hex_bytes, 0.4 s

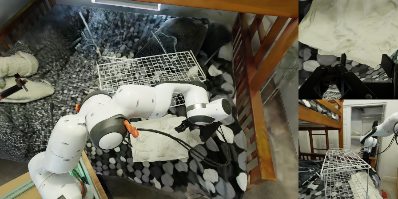R 169 943 503, -42 88 21, -69 -16 -70, 61. Camera 1146, 0 81 59, 100 0 0

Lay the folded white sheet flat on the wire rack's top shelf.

92B6AA7EF8DB95865150B
